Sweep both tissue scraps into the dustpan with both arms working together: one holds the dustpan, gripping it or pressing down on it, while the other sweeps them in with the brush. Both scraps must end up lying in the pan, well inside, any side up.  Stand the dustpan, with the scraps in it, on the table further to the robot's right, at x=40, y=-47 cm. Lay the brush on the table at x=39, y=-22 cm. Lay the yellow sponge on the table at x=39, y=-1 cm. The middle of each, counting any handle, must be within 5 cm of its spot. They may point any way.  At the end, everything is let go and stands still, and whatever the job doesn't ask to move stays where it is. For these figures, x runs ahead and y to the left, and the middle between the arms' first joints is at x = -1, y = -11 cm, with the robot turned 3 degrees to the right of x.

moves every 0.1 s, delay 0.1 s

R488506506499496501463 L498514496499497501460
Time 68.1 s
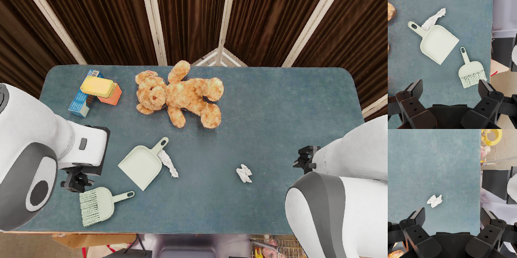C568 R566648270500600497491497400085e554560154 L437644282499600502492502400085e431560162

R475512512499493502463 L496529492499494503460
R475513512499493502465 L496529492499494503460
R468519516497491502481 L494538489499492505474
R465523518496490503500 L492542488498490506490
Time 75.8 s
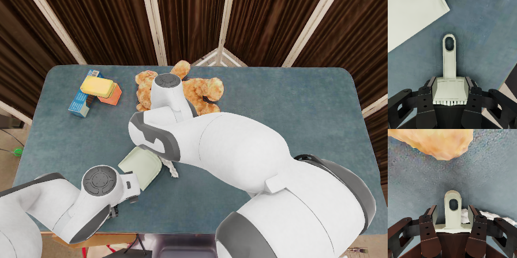C568 R470710319484597480574499433048e533583248 L428709266476597495529503404042e436553208

R500514501 L509518505498499496500
R500511501 L509515505498499495500
R500508501 L508513505498499495500
R500506502 L508511505499500495500
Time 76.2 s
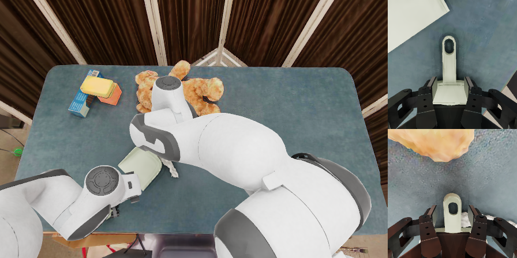C568 R470713319484597480574499432048e533584249 L429712266476597495529502404042e434553213

R500505501 L507510504499500496500
R500504501 L507510504499500496500
R500502501 L506510503498499496500
L506509501498499497500
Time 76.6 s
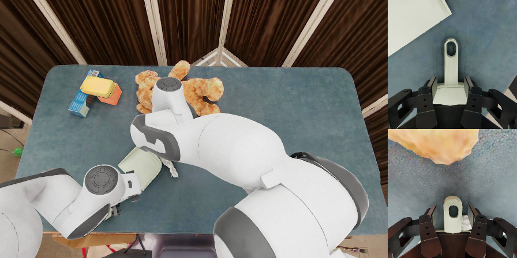C568 R470715319483597480575500434048e533585250 L429713267478597496529502404042e433554215

L504507499
R498498500 L503504499
R497498499
R497498499 L499498500
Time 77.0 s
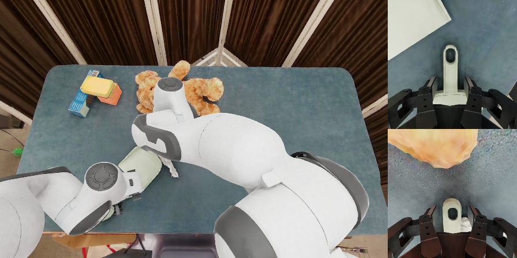C568 R471715319483597480575500434048e533585250 L431715267481598493529499404042e432555219

R497498499 L498496500
R498499500 L498496499
L498496499
L498496499
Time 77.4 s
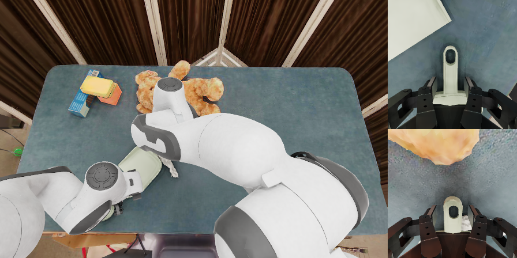C568 R470715319482596480575500434048e533585250 L431716267481598493529499404042e431555220

L498496499
L498496499
L498496499
L498496499
L499497498
L499498497
L500499497
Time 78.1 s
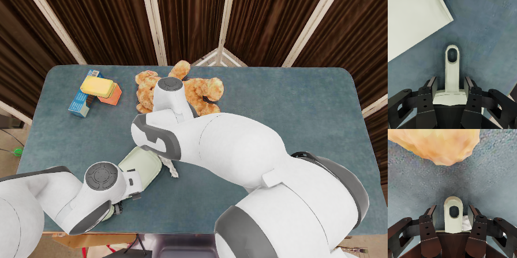C568 R470715319482596480575500434048e533585250 L431715268480598494529500404042e432555219

L500500498
hold
hold
hold
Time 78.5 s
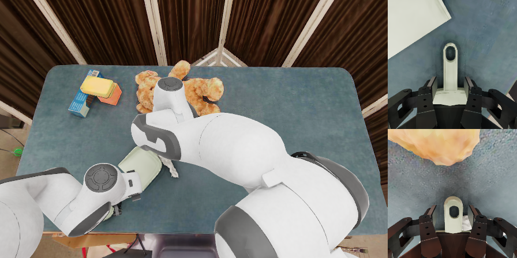C568 R470715319482596480575500434048e533585250 L430714267480598494529500404042e432554218

hold
R500500500500500500460 L501501500500500500460
R500499499500500500460 L501500500500500500460
R500493499500500500460 L502494501500501499460
R500487499500500500470 L503487502500501498474
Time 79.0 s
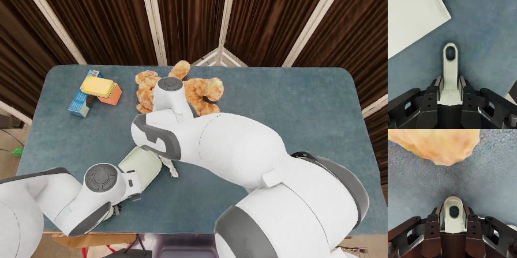C568 R470715319482596480575500434030e533585250 L430714267480598494529500404026e432554218

R509476497500502499474 L507472507500504492479
R519466494500503499474 L509459511500506488479
R534465490500506498474 L510455514502508485479e507493434
R546468484500508498490 L511455516503509483490e497495438
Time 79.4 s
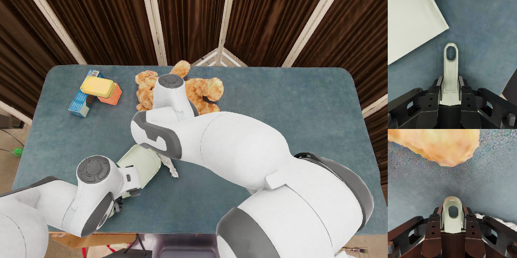C568 R470711321481596481574501433026e534583249 L434709269489599491530495405021e435553210

R554473477500509497490 L512459515504508482490
R544482477500507497490 L507473510503506488490
R544486477501507497490 L507479511502505488490
R544490478502508497490 L508482512501505487490
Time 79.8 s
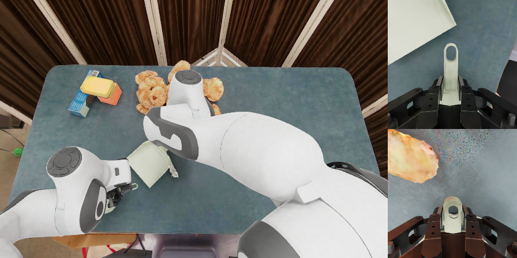C568 R482704319481596482569500427026e540576244 L437698272504600495523494403021e434552195

R549491478502509497490 L510482515500506484490
R544492481502508498490 L507484515501505487490
R546491481502509498490 L507483516501505487490
R548490481503509498490 L508483516502505486490
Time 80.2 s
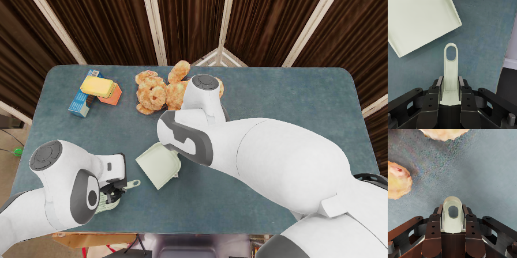C568 R493704315481597483563499422026e543571239 L441693275518598494519491402021e431552193

R552491479503509497490 L509481517502506484490
R544491480503507497490 L506484515502505487490
R545491479502508497490 L505485515502505487490
R545491479502508498490 L506485516502504486490
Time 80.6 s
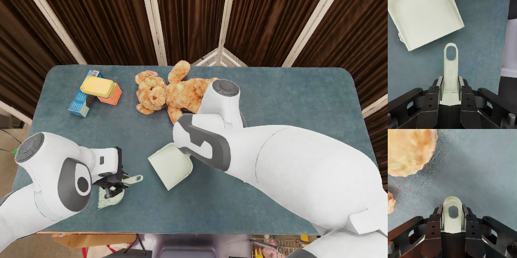C568 R504703313481597486557499418026e547568236 L445689278530595494514489402021e429552193

R550491479503509498490 L507485517502505485490
R543491481503508498490 L504489515502504488490
R545492480503508498490 L503491517502504488490
R545493479502509498490 L504493518502504487490
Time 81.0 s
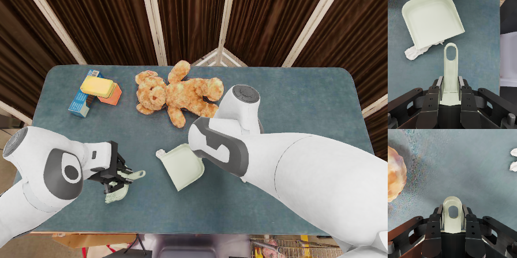C568 R518702309481597488549499413026e550564231 L449683281545589494508490401021e427552193

R549494479502509497490 L504494519502504485490
R541494481502508497490 L500499518501504489490
R543493481503508498490 L498503519501504489490
R544491480503508498490 L499504520501504488490
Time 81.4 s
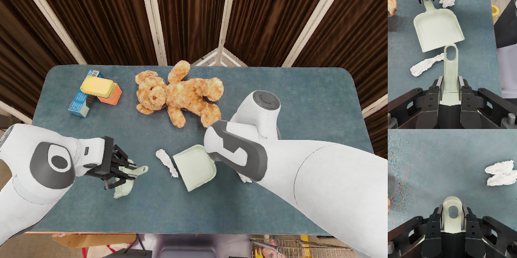C568 R530702307482598490542498409026e553562227 L453678284558581495504492400021e426552195

R548491478503509498490 L501505522501504486490
R540491480502507498490 L497507520501504490490
R541490480502508498490 L497510521501504490490
R541489480502508498490 L498510521501504489490
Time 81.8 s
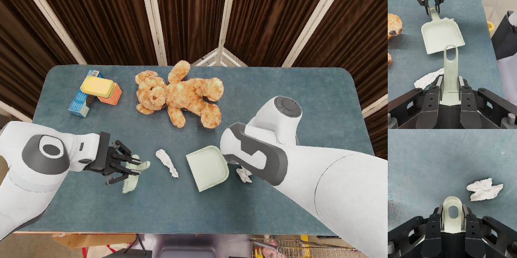C568 R542702304483598492534499406026e556560223 L457676287569572495499493400021e426552200

R546488479502509497490 L500510522501504487490
R539489480502508498490 L496512520501503490490
R541489479502508497490 L495517520501503491490
R542490479502508497490 L496521520502503490490
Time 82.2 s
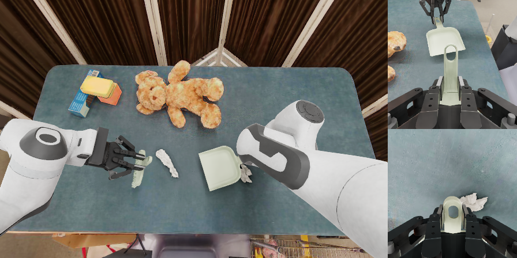C568 R554700301483598494526499403026e558558220 L461674290579562494496495400021e427553209

R546491478502508497490 L498522521502503488490
R539492480502506497490 L495523518502502491490
R541493479502507496490 L492525517501502494490
R542493479501507496490 L490525515501502495490
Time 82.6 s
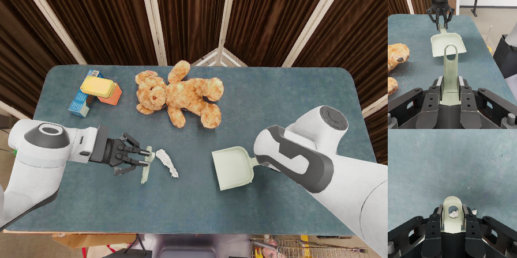C568 R566699298483599496518499402026e561557217 L464675294586551493493498400021e429555218

R546493478501508496490 L490523514501501495490
R539493479501506496490 L488521512501501496490
R540494479501507496490 L486519510
R541495478501507496490 L484517509
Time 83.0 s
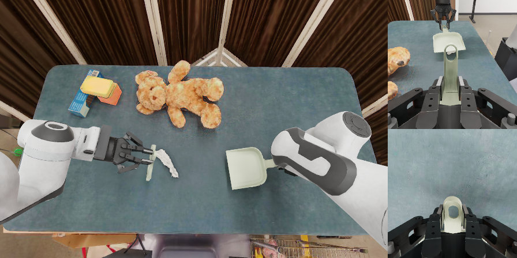C568 R578699295485599498509499400026e563557215 L466678295588546492491500400021e430557226

R544496478501508496490 L484515508
R536496480501506496490 L484513507
R535501480501505496490 L486512505
R531504481501505496490 L491510503
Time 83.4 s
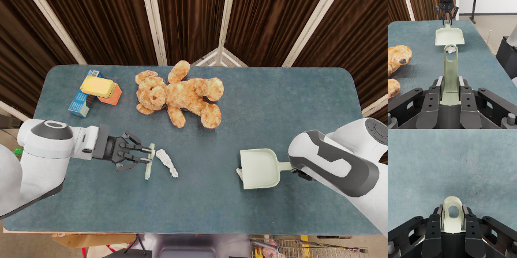C568 R590698292486599499501499400026e565556214 L464680297589546493491500400021e431558229

R529507482500505497490 L496507501
R527509483500504497490 L500504500
R523510485499503497490
R516509488499502497490 L502498499
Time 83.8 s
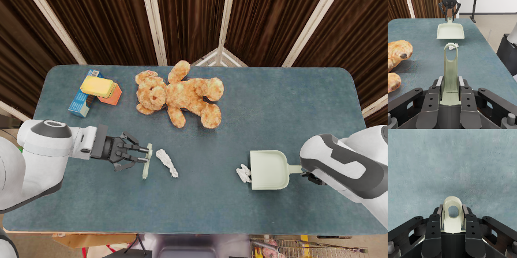C568 R598699289487599501495500400026e567557214 L462683298589546492491500400021e431560232

R513510490499501497490 L502497499
R511509491 L502497498
R512509491500501498490 L502498498
R513509491 L502498498
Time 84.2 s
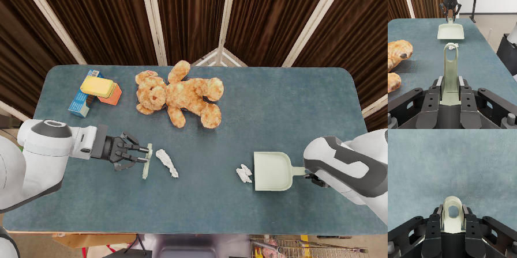C568 R601701288488599501493500400026e568557215 L462683298589546492491500400021e431560232

R513509492500502498490 L502498498
R512509492 L502498498
R510508493 L502498498
R507506495 L501498499
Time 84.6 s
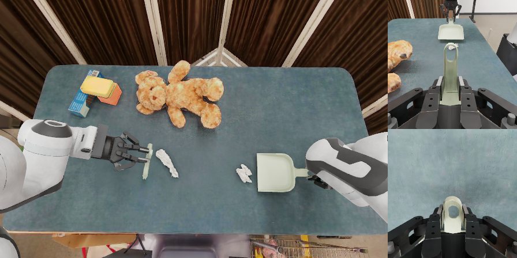C568 R604703286489599501492500400026e569558216 L462683298589546492491500400021e431560232

R505504496 L501498499
R504503497 L500498499
R504503497 L500498499
R504503497 L500498499
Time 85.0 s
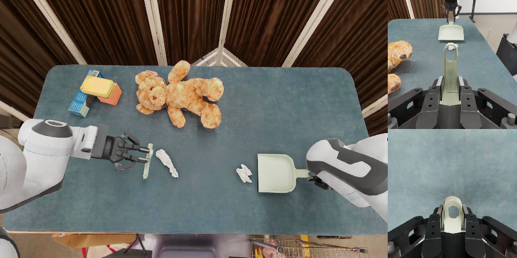C568 R605703286489599501492500400026e569558217 L462682298589546492491500400021e431560232

R503503497
R501502497
R500501498
R499500498
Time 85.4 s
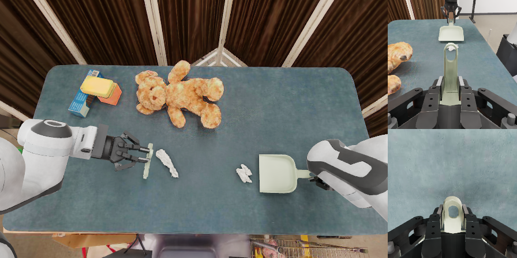C568 R606704285490599501492500400026e570558217 L462682298589545492491500400021e431559232

R498500498
R498500498
R498500499
R498499499
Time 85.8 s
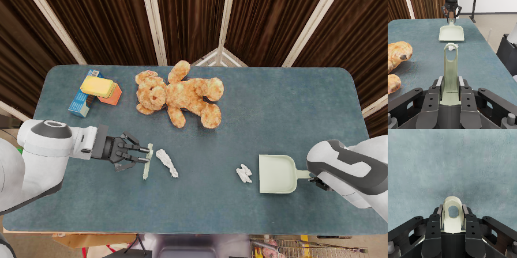C568 R606704285490599501492500400026e570558217 L462682298589546492491500400021e431559231

hold
R499498500
R499498500
R499498500
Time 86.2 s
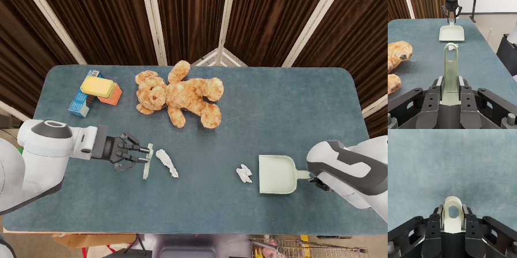C568 R606704285490599501492500400026e570558217 L462682298589546492491500400021e431559231

R498498500 L502503499
R498498500 L505506499
R498498500 L509507499
R499498500 L511508499
L515507500
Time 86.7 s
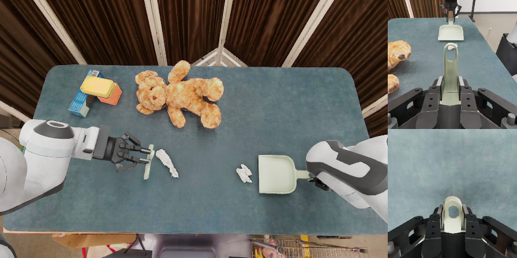C568 R606704285490599501492500400026e570558217 L463683297588546491490500400021e431559231

L519505501
L528504501
L536503501
L543502500
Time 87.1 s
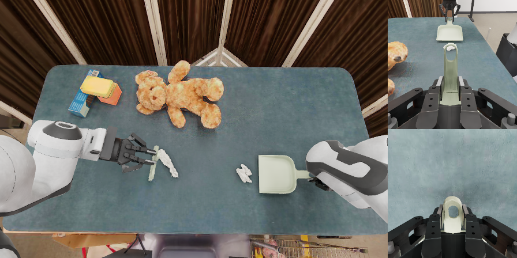C568 R606704285490600501492500400026e570558217 L469684296588547491490500401021e432559231

L546500499
L547499498
L546499497
L546499497
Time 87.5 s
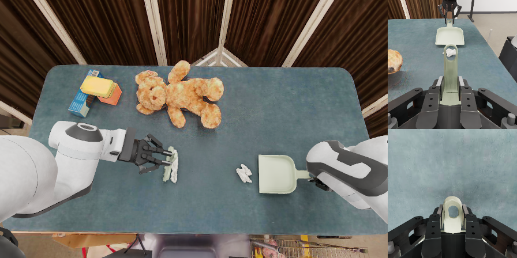C568 R606704285490599501492500400026e569558216 L482685296588547490489500401021e436559231

L545499498
L546500498
L546500498
L546500498
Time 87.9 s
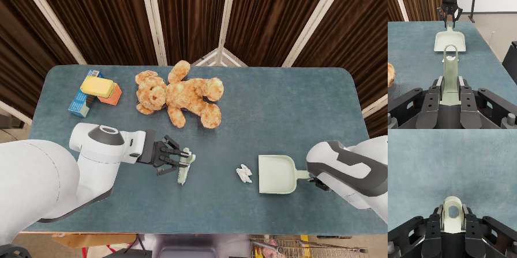C568 R606704285490599501492500400026e569558216 L496684294588547491490500401021e439558229

L546500498
L546500499
L546500501
L547501503
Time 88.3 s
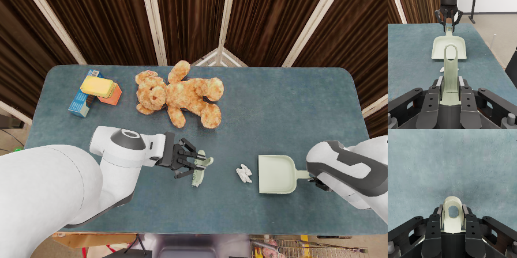C568 R606704285490599501492500400026e569558216 L510684292588547491490500401021e443559228

L548501504
L549503504
L549505504
L550508505
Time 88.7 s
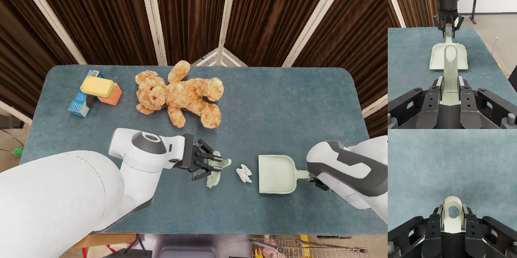C568 R606704285490599501492500400026e569558216 L523682290588547492490501400021e447559227

L548511506
L537513507
L533515508
L530515509
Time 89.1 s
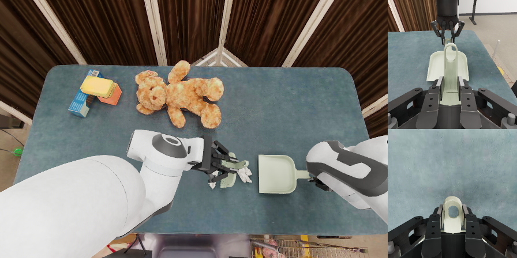C568 R606704285490599501492500400026e569558216 L535681289588547492490501401021e450559227

L527514509
L519512509
L511511508
L503509509
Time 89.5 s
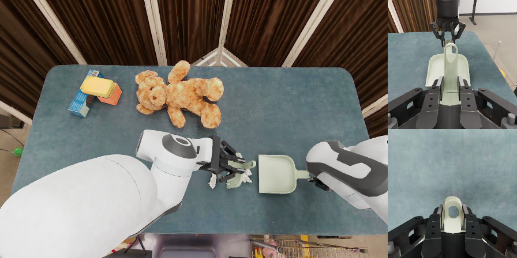C568 R605704285490599501492500400026e569558216 L540681289588547491490501401021e452560228

L498508509
L496507509
L493506509
L491505508
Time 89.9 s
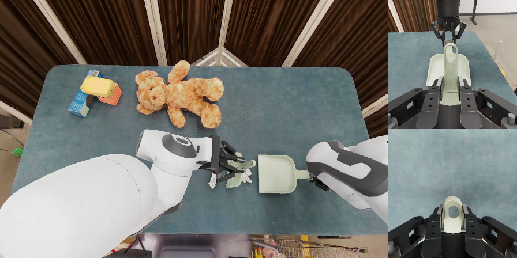C568 R605704285490599501492500400026e569558216 L539681289588547492490501400021e452560228

L493505506
L493504504
L492503503
L493503502
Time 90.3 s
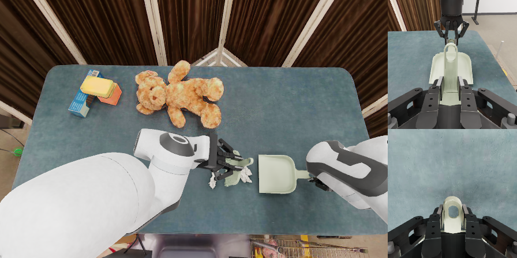C568 R605704285490599501492500400026e569558216 L538682291588547493492501400021e452560228

L494503501
L496502500
L497502500
L497502500
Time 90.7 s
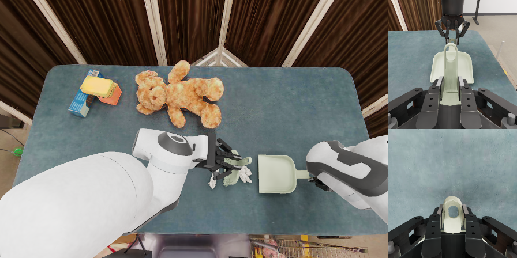C568 R605704285490599501492500400026e569558216 L537682291588547493492500400021e451560228

L498502500
L500503500
L501503500
L501503501
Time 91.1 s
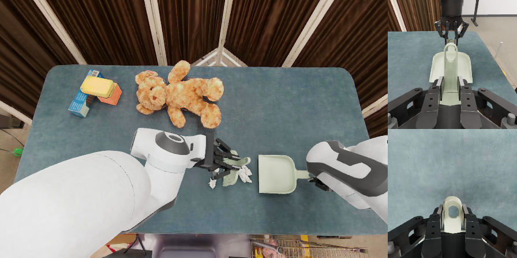C568 R605704285490599501492500400026e569558216 L536682291588546492492500400021e451560229

L501503501
L501503501
L501503501
L501503501
L501502501
L502501502
L502500502
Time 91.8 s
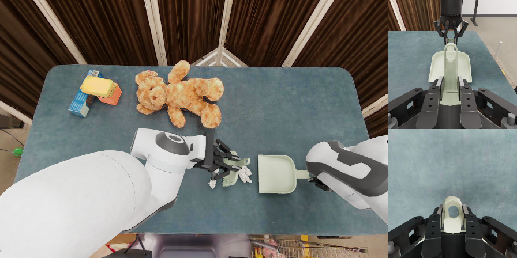C568 R605704285490599501492500400026e569558216 L536682291588546492491499400021e451560229

L502500502
L502500502
L501500502
hold
